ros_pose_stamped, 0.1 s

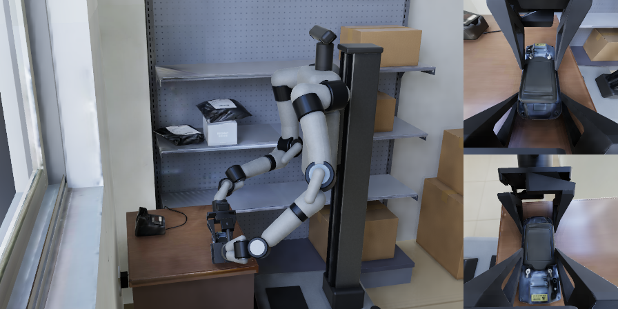R 352 143 39, -3 67 -74, 100 3 -1, 54. L 348 198 13, 5 -84 -54, -100 -6 0, 67. Camera 494 1736 935, -10 -93 -34, -99 11 0
right_pose: {position: {x: 0.3524, y: 0.1433, z: 0.0389}, orientation: {x: -0.650, y: -0.669, z: -0.247, w: 0.263}}
right_gripper: {position: 0.0543}
left_pose: {position: {x: 0.3477, y: 0.1982, z: 0.0129}, orientation: {x: 0.640, y: -0.599, z: 0.349, w: 0.330}}
left_gripper: {position: 0.0674}

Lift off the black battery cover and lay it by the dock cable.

right_pose: {position: {x: 0.3504, y: 0.1475, z: 0.0467}, orientation: {x: -0.658, y: -0.684, z: -0.216, w: 0.231}}
right_gripper: {position: 0.0442}
left_pose: {position: {x: 0.3454, y: 0.1947, z: 0.0120}, orientation: {x: 0.640, y: -0.599, z: 0.344, w: 0.336}}
left_gripper: {position: 0.0261}
